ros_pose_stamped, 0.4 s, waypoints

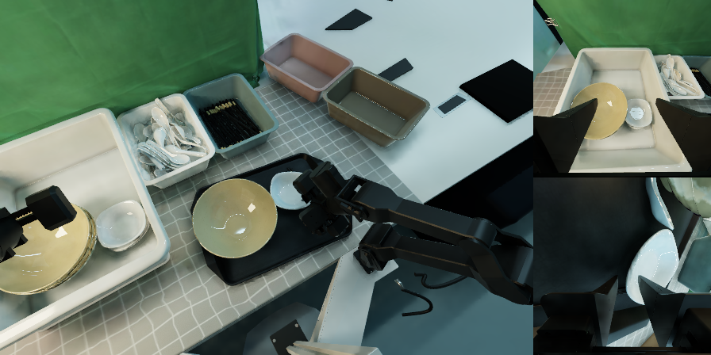R 206 -241 35, 51 14 -85, 82 23 53, 30. L 347 306 304, 76 -1 -65, 1 -100 2, 86. Camera -27 27 745, 44 -25 -86, -49 -87 0
right_pose: {position: {x: 0.2056, y: -0.2407, z: 0.0351}, orientation: {x: 0.582, y: 0.765, z: 0.219, w: 0.167}}
right_gripper: {position: 0.0297}
left_pose: {position: {x: 0.3474, y: 0.3064, z: 0.3039}, orientation: {x: 0.907, y: 0.007, z: 0.420, w: 0.006}}
left_gripper: {position: 0.0859}

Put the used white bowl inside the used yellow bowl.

right_pose: {position: {x: 0.2080, y: -0.2406, z: 0.0331}, orientation: {x: 0.584, y: 0.764, z: 0.218, w: 0.168}}
right_gripper: {position: 0.0000}
left_pose: {position: {x: 0.3473, y: 0.3066, z: 0.3049}, orientation: {x: 0.907, y: 0.008, z: 0.421, w: 0.006}}
left_gripper: {position: 0.0860}
